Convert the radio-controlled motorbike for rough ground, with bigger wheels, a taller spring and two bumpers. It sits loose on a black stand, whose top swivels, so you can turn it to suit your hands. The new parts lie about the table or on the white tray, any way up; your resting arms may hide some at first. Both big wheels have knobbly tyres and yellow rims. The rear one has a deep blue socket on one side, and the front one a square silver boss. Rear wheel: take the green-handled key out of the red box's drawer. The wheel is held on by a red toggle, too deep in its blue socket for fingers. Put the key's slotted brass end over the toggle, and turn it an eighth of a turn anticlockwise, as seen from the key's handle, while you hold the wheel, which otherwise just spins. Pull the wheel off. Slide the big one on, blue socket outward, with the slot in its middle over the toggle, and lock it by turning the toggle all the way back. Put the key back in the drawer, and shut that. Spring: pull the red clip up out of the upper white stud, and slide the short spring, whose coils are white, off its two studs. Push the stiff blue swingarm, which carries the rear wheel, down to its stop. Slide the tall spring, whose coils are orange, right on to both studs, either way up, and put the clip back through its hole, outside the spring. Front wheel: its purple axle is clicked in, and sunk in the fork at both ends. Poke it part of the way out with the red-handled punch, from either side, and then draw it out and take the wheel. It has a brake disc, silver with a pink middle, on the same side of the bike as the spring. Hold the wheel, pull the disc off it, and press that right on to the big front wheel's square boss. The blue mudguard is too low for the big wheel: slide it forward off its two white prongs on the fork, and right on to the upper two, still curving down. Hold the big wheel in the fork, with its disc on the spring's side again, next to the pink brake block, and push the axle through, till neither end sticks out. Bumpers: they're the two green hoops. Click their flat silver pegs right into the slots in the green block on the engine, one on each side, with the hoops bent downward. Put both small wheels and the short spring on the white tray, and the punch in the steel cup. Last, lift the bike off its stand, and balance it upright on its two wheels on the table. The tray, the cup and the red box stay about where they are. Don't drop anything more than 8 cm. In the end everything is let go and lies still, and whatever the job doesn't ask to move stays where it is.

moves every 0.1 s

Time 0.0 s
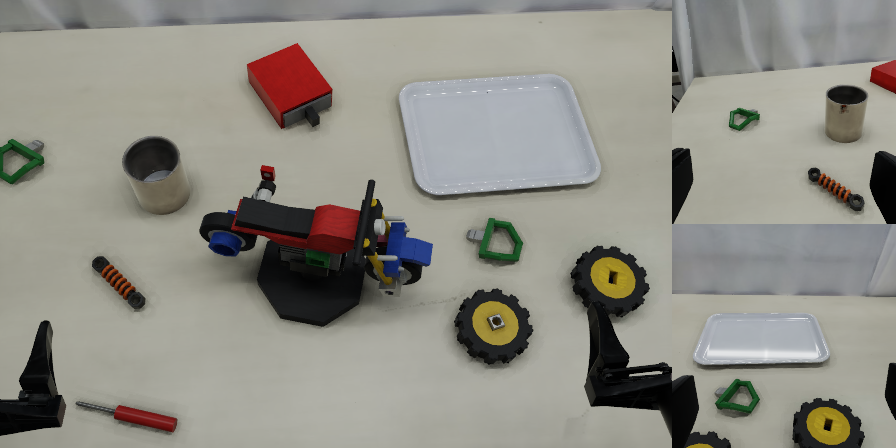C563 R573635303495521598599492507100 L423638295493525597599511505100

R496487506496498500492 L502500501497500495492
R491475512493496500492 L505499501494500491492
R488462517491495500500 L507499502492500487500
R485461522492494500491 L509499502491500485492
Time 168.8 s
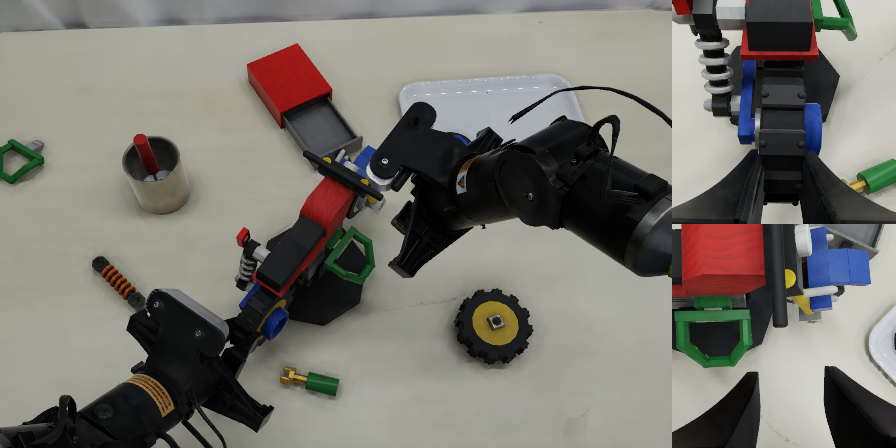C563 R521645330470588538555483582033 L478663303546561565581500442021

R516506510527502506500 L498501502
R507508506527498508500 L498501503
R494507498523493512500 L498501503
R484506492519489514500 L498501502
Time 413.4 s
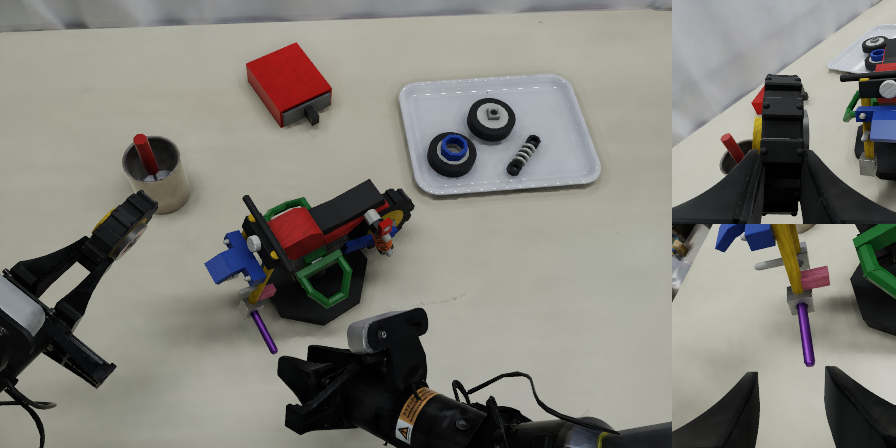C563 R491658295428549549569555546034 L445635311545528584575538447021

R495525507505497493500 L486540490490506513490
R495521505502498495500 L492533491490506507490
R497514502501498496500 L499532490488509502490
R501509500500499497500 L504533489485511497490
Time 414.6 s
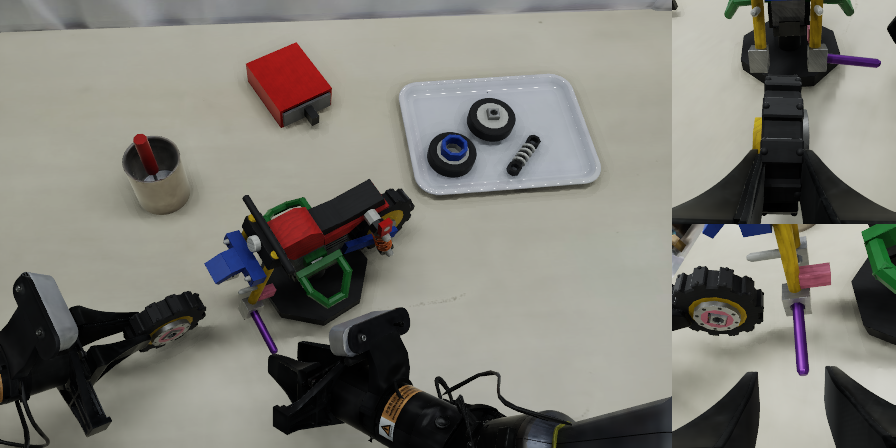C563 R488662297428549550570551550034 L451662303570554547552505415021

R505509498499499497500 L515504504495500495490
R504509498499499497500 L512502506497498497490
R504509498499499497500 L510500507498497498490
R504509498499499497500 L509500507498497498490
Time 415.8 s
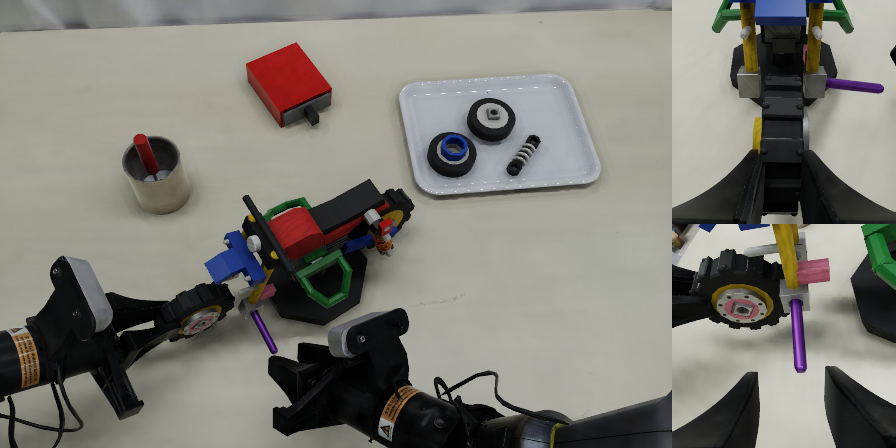C563 R488663297428549550570551550034 L458663307572553545552503414021

R504506498 L501500500498498498490
R504505498 L501501500498498498490
R504505498 L501501500498498498490
R504505499 L501500500498498498490
R504505499
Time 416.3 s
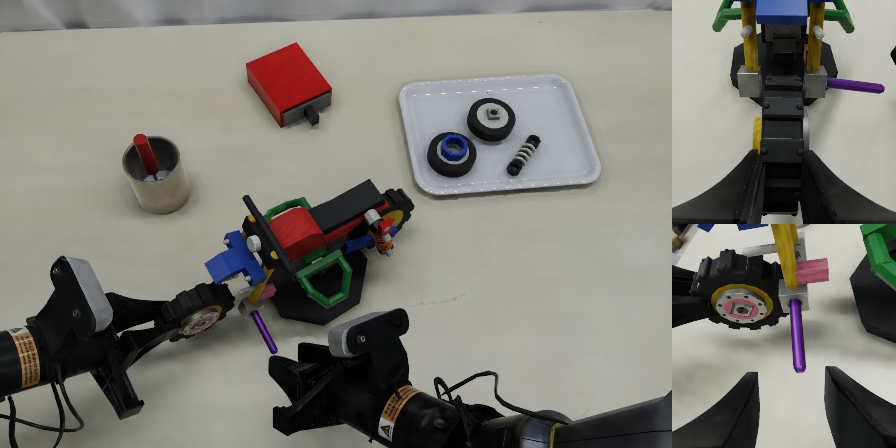C563 R488663297429549550570551550034 L458663307572553545552502415021

R504505498
R504505498
R503505498
R504505498
R504505498
R504505499
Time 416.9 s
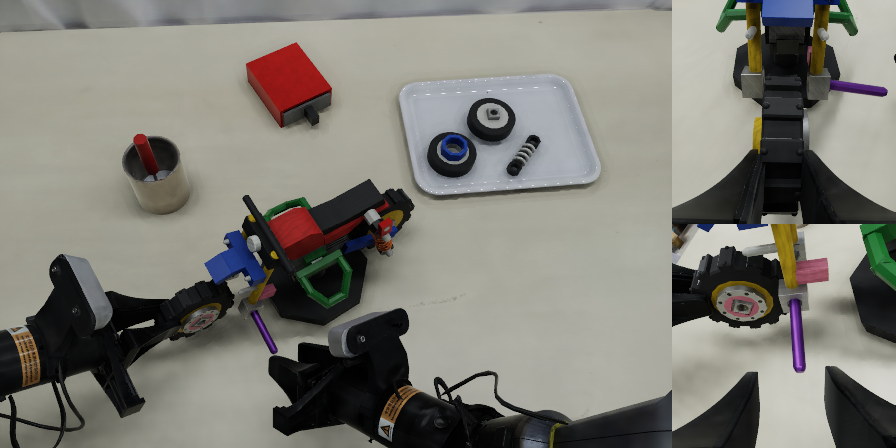C563 R488663297429549550570551550034 L458663307571553546553501415021

R504505498
R503505498 L501501498
R504505498
R504505498
R504505499
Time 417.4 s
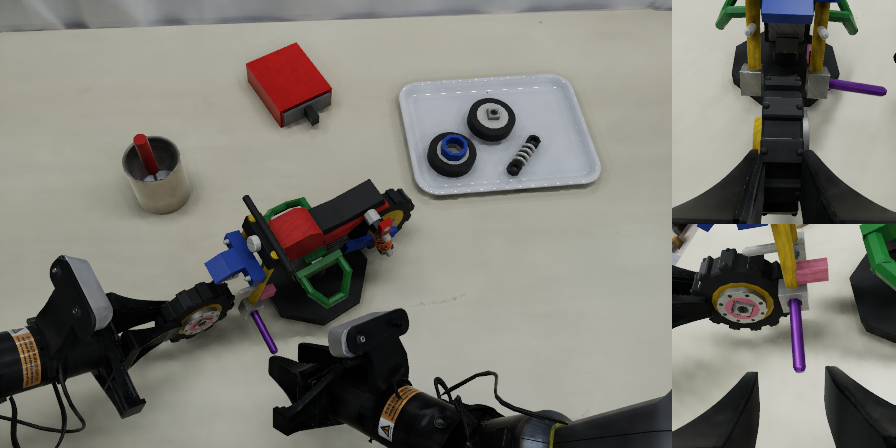C563 R488663297429549550570551550034 L458663307572553546554500416021

R504505498
R504505498
R503505498
R504505498
R504505498
R504505499
R503504498
R503504498
R503505498 L504499502
R504505499 L507498504
R504504499 L508498505500501500490
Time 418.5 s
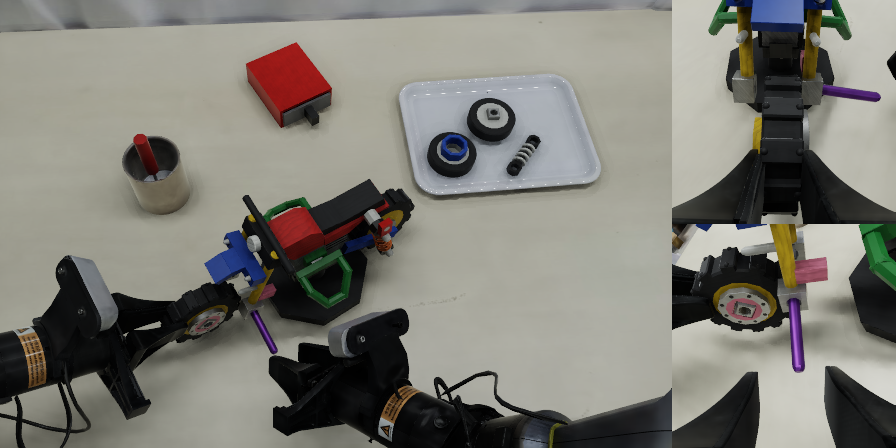C563 R488663297429549550570551550034 L460663307573552545552500415021

R503504498 L504499505
R503504498 L503499507
R503504498 L503499508
R503504498 L504499509499499501490
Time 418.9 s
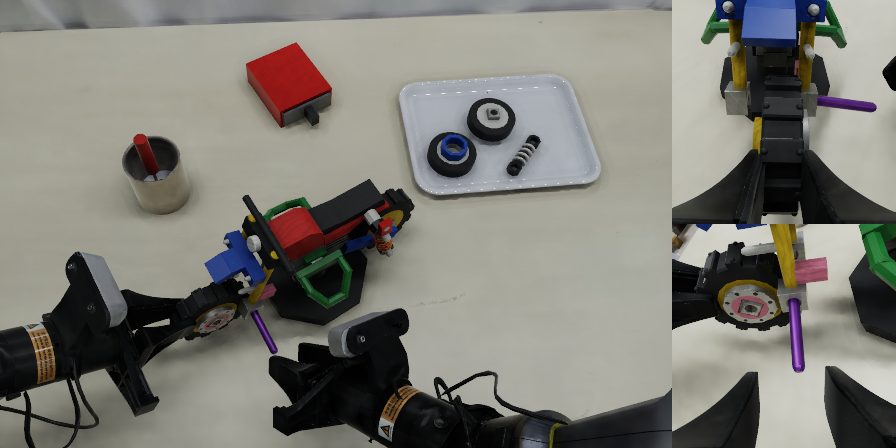C563 R488663297429549550570551550034 L462662307574552544551499414021

R503504498 L504500509
R503504498 L502500507
R504504499 L500501506
R504504499 L498501505
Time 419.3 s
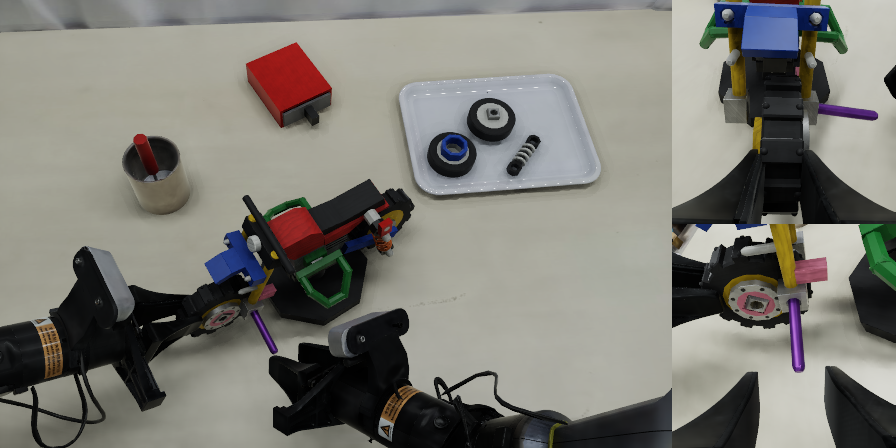C563 R488663297429549550570551550034 L464662308574552543551499414021

R503504498 L498501505
R503504498 L498501505
R503504498 L498501505
R503504499 L498501505
R503504499 L497501505
R503504498 L497501505
R503504498 L498501504
R503504498 L498500503
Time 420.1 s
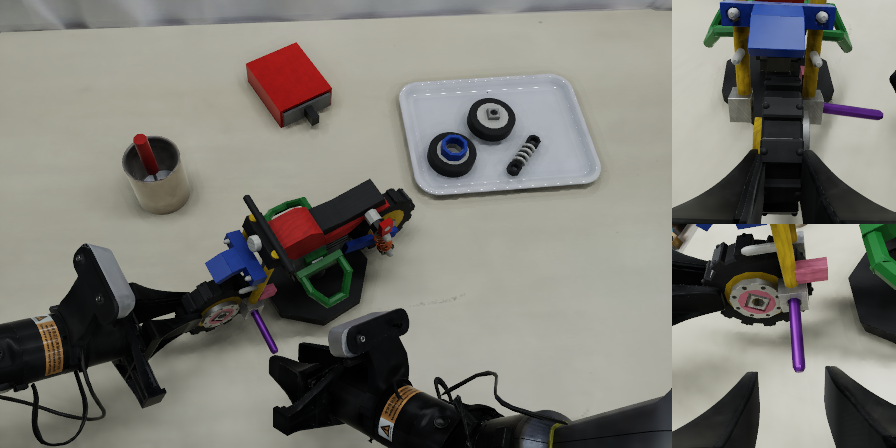C563 R488663297429549550570551550034 L463662309573552544552499415021

R503504499 L499500502
R503504499 L499500502
R503504498 L499500502
R503504498 L499500502
R503504498 L499500502
R503504499 L499500502
R503504499 L499500502
R503504498
R503504498 L500500503
R503504498 L500501504
R503504498 L500501504
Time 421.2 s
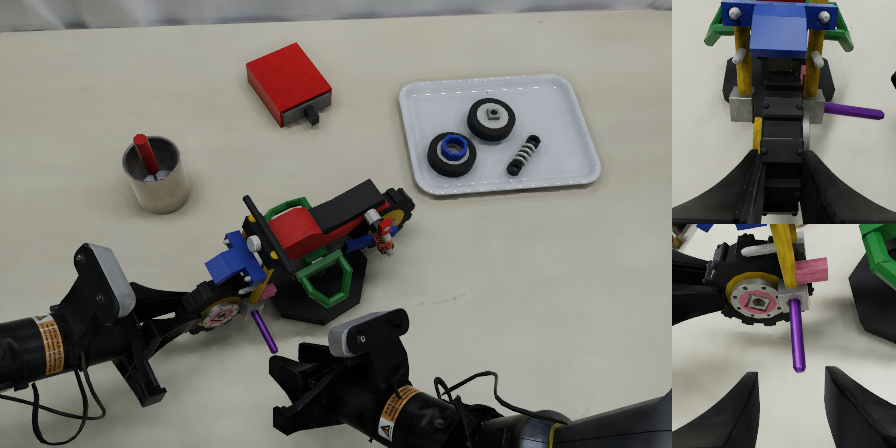C563 R488663297429550550570551550034 L463663309573553544552499415021

R503504498 L500500504
R503504499 L500500503
R503504499 L500500503
R503504498 L500500503
R503504498 L500500503
R503504498 L500500503
R503504499 L500500503
R503504499 L500500503
R503504498 L500500503
R503504498 L500500503
R503504498 L500499503
R503504499 L500499503
R503504498 L498499501502499499490
R503504498 L495499499502499499490
R503504498 L494499497503498499490
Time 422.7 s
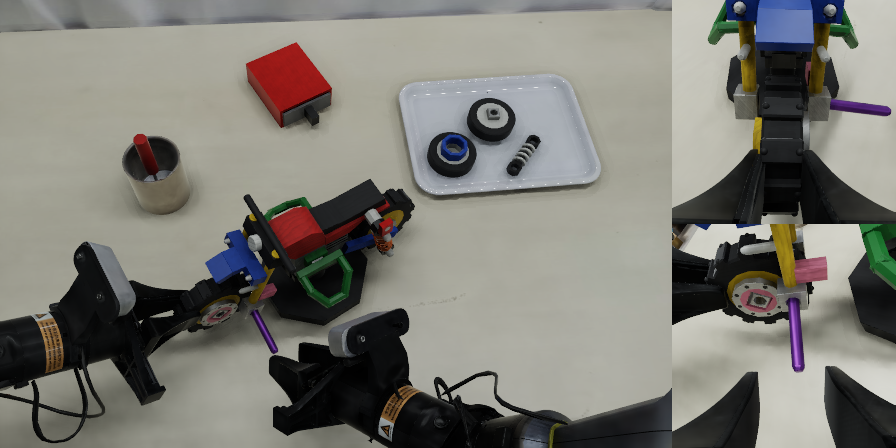C563 R488663297429550550570551550034 L462663310572553545553501415021

R503504498 L496499496502498498490
R503504498 L500499494
R503504499 L502499494
R504504499 L502499494499501497490
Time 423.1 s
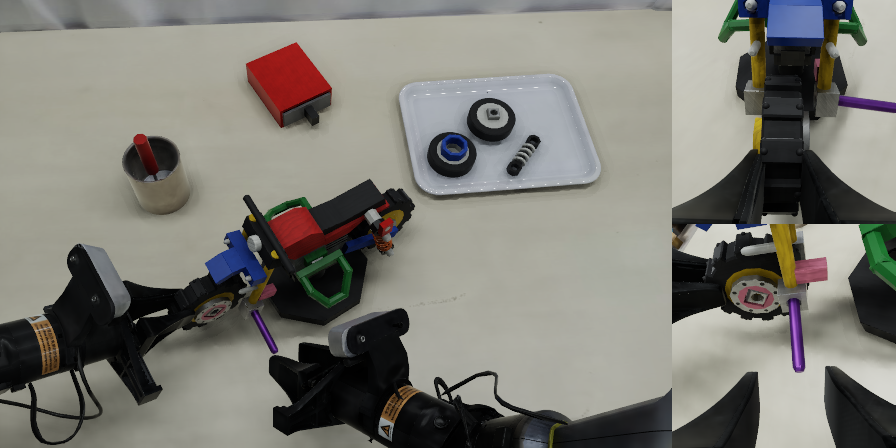C563 R488663297429550550570551550034 L461663310571553547554502416021

R503504498 L502499494
R503504498 L502498494
R503504498 L503498494
R503504498 L503498494
R503504498 L503498494
R503504499 L502498494
R503504499 L502498494
R503504498 L503498494
R503504498 L503498494
R503504498 L503498494
R503504498 L502498494
R503504498 L502499494
R503504498 L502499494
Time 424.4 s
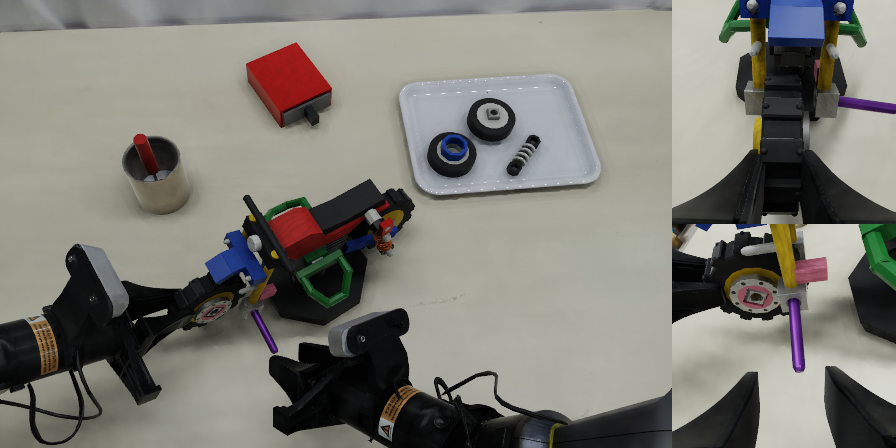C563 R488663297429550550570551550034 L461663310571552547554502416021

R503504498 L503499494
R503504498 L503499494
R503504499 L503499494
R503503499 L502499495
R502503499 L502499495
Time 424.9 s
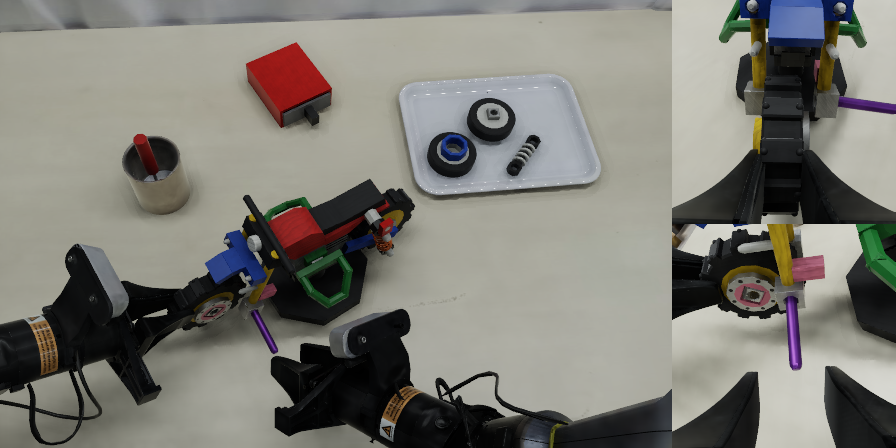C563 R489663297429550550571550550034 L461663310571552547554502416021

R502503499 L502499495
R501502499 L503499494
R501502500 L503499494
R501502500 L502499495
R501502499 L502499495
R501502499 L502499494
R501502499 L503499494
R501502499 L503499495
R501502499 L505499496
R501502499 L506499497
R501502499 L507499498
R501502499 L507499499
R501502499 L505499500
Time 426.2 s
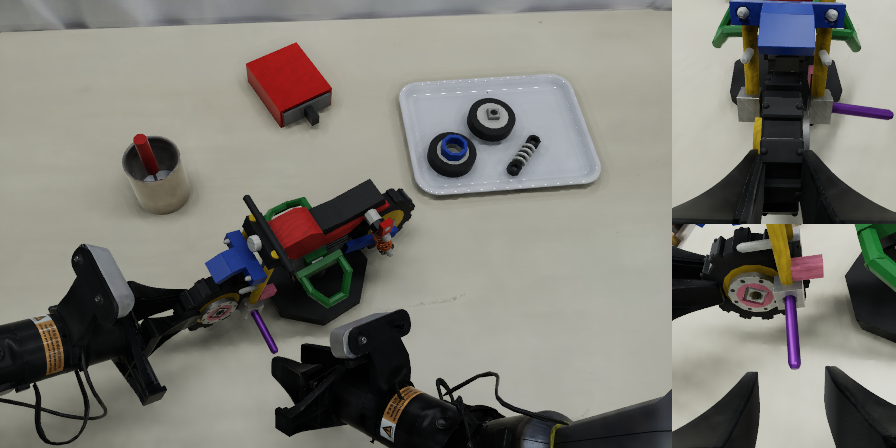C563 R489663297429550550571550550034 L463663310572552546553501415021

R501502499 L503500499
R500502499
hold
hold
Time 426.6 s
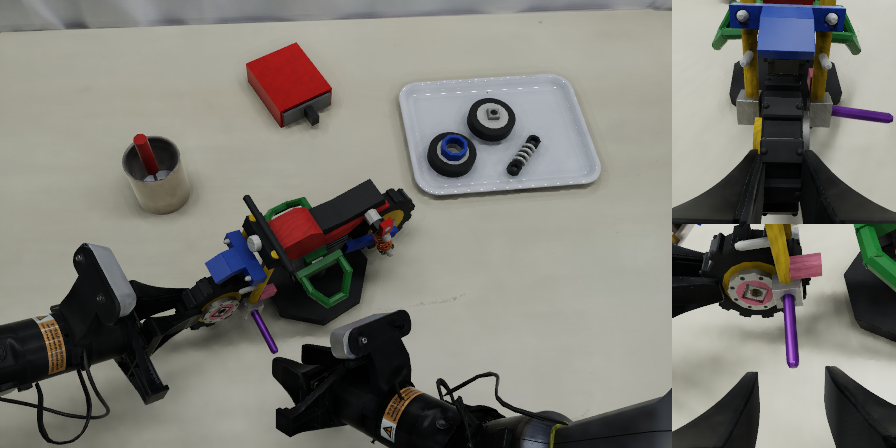C563 R489664297429550550571550550034 L463663310572552546554501416021

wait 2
L505500501
L509500503
L511500505
L510500507
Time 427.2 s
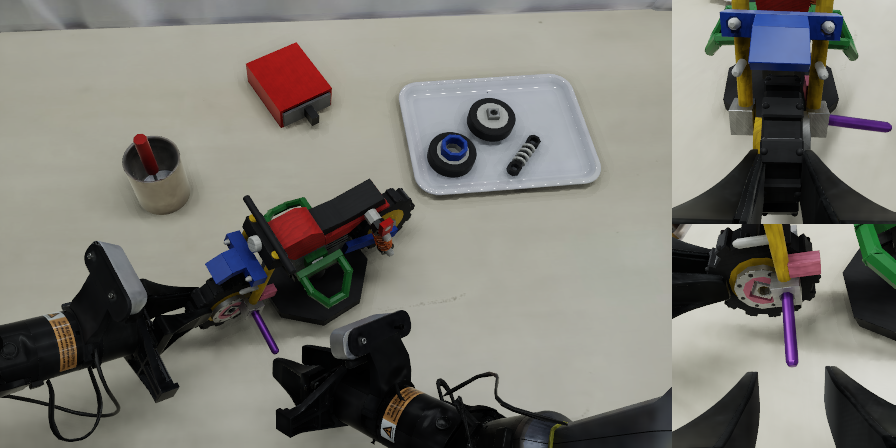C563 R489664296430551550571550550034 L466663311573551546553500415021

L508500507501500500490
L505499505
L505499504
L506499505
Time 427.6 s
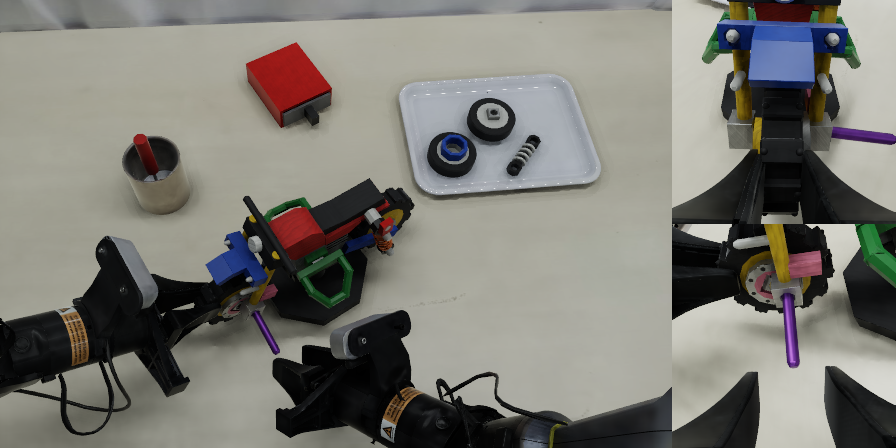C563 R489664296430551549571550550034 L468663312573551546553500415021

L506500506
L506500506
L503500504
L501500503
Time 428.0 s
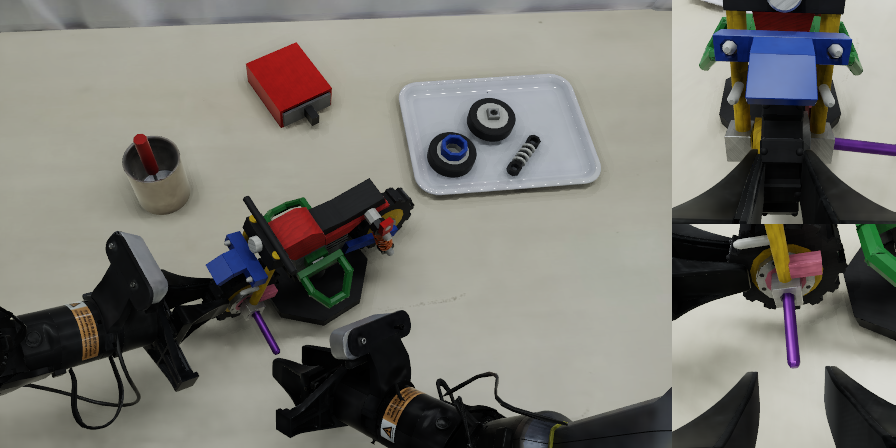C563 R489664296429551549571550550034 L470663313573551546553500415021

L500500502
hold
L500499502
hold
L499499502
L499499502
L499499502
L499499502
L499499502
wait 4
R496504503
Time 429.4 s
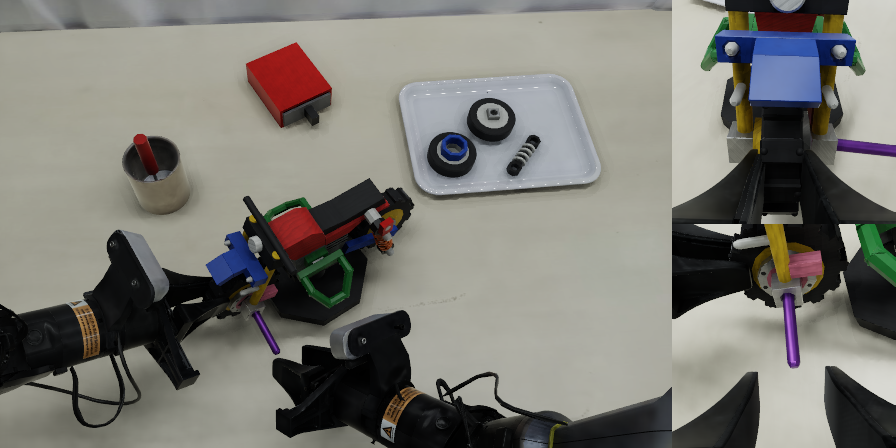C563 R489664296430551549571550550034 L470663314573551546553500416021

R492507506500499500500
R491506508
R490503509
R491501509
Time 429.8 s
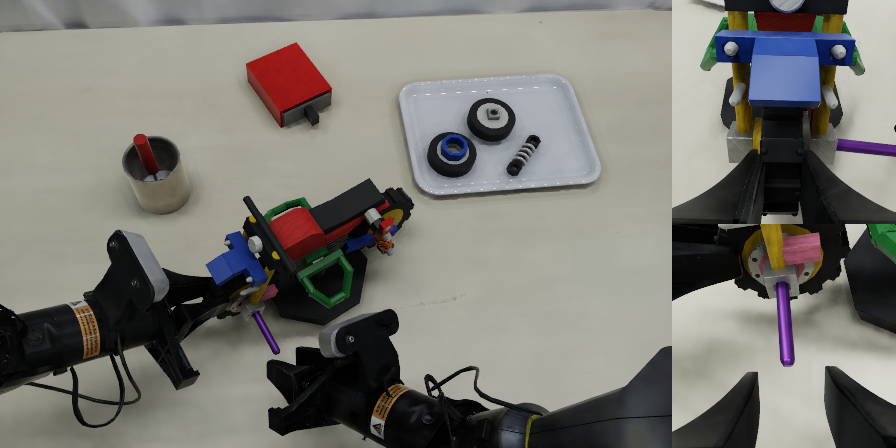C563 R487668297430553547571549550034 L470663314573551546553500415021

R492500509502500502500
R492499510502500503500
R493497508502500503500
R492497508502500503500
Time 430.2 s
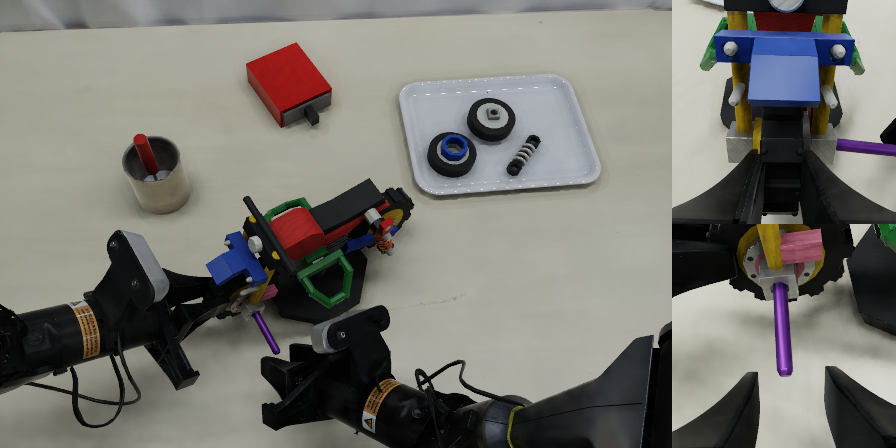C563 R485670299430553547571549551034 L470663314573551546553500415021

R492497508502500502500
R494496508502501502466
R496495506502501502466
R497496505502501502481
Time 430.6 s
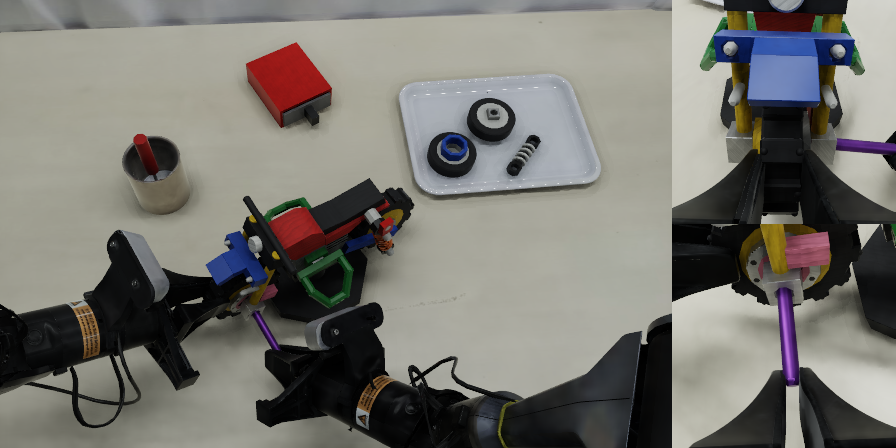C563 R484670299429553547570549551007 L470663314573551546553500415021

R498496505502501502493
R498496505502501502493
R498496504502501502493
R498496504
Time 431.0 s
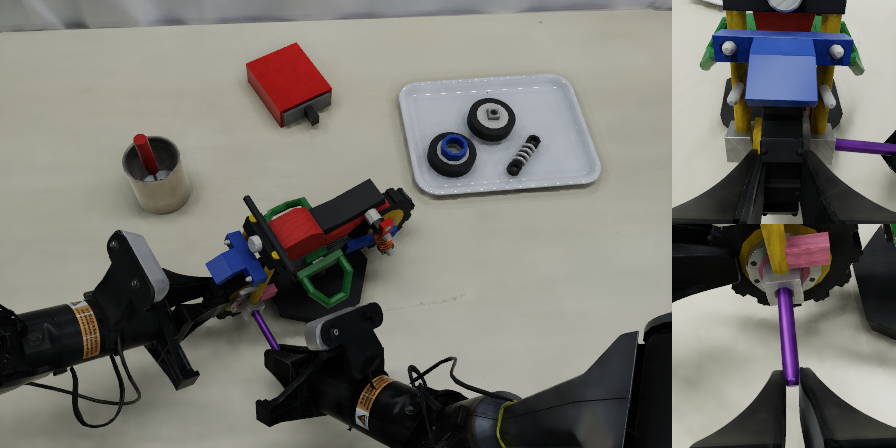C563 R484670300429552547570549552007 L470663314573551546553500415021

R499496504
R499495504
R499496504
R499496504
R499495504
R499496504
R499496504
R499496504
R499496504
R499496504
R499496504
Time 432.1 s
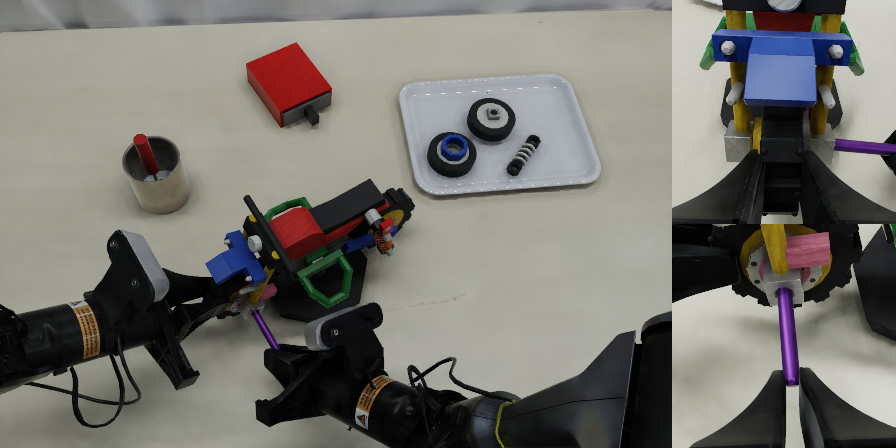C563 R484670300429552547570549552007 L470663314573551546553500415021

R499496503
R499496503 L500500500500500500509
R499496503
R499496503
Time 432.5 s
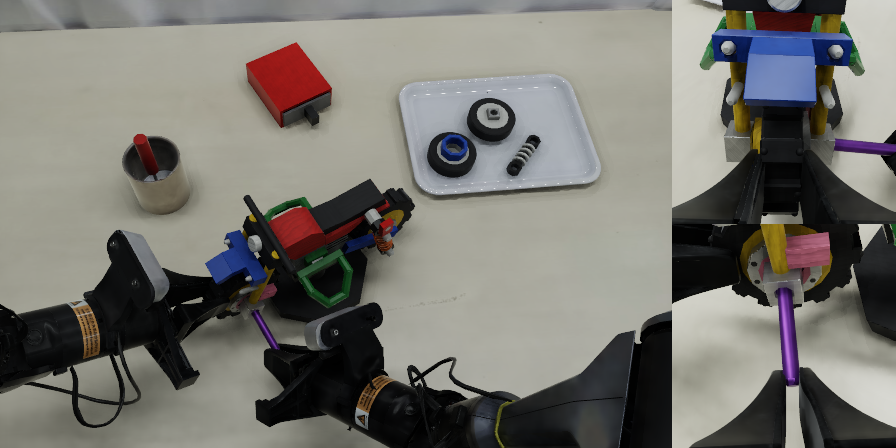C563 R484670300429552547570549552007 L470663314573551546553500415021

R499496503
R499496503
R499496502
R499496502
R499497502
R499497502
R499497502
R499496502
R499496502
R499497502
R499497502
R499497502
R499497502
R499497502
R499497502
R498494502494501497493
R498491503488502493493
R496492506488502493493
R496495507492502495493
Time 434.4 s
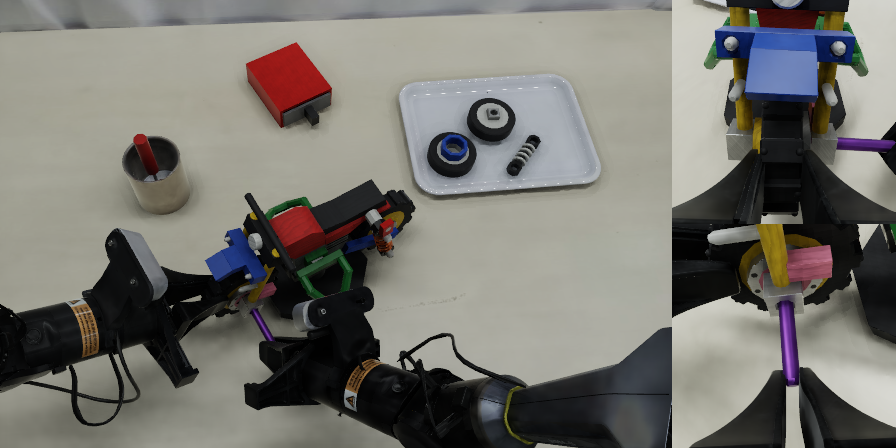C563 R482669301433560544574549546007 L470663314572551546554501416021

R495498509496501498493
R494497511
R496498509
R496498508
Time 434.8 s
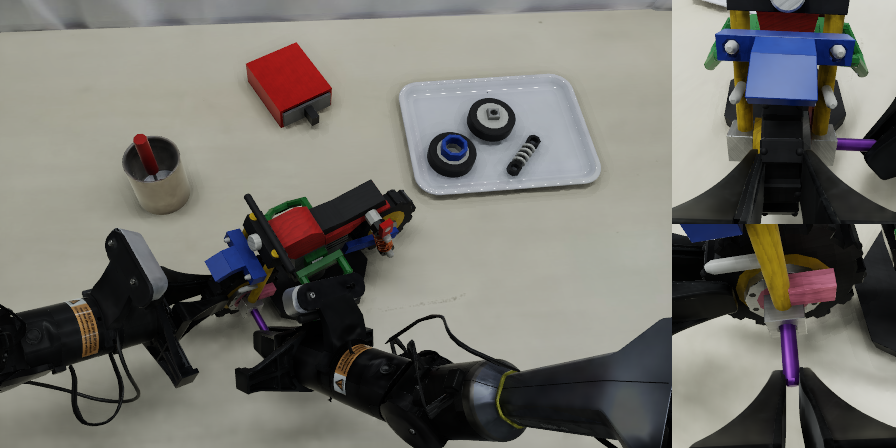C563 R481668304434562543575549545007 L470663314572551547554501416021

R496498508
R495498509
R495498509
R495498509
